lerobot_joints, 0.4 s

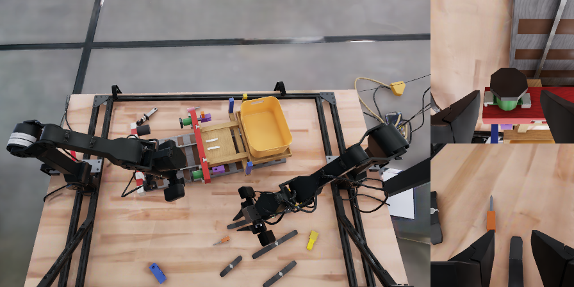R joints 22 95 40 16 2 2, -156 -73 69, -27 73 -63, 94 35 1, 29. L joints -5 87 58 -34 -8 166, -3 97 126, 11 -49 -87, 98 21 0, 50. Camera -315 -10 1017, 43 1 -90, -1 -100 -1
{"right_j1.pos": 22.3, "right_j2.pos": 95.3, "right_j3.pos": 39.7, "right_j4.pos": 15.7, "right_j5.pos": 1.9, "right_j6.pos": 1.7, "right_grip.pos": 36, "left_j1.pos": -4.8, "left_j2.pos": 86.9, "left_j3.pos": 58.5, "left_j4.pos": -33.9, "left_j5.pos": -8.2, "left_j6.pos": 165.8, "left_grip.pos": 62}

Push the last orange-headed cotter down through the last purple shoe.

{"right_j1.pos": 24.2, "right_j2.pos": 99.5, "right_j3.pos": 36.1, "right_j4.pos": 25.9, "right_j5.pos": 2.5, "right_j6.pos": 3.0, "right_grip.pos": 37, "left_j1.pos": -4.8, "left_j2.pos": 86.9, "left_j3.pos": 58.5, "left_j4.pos": -33.9, "left_j5.pos": -8.2, "left_j6.pos": 165.8, "left_grip.pos": 62}
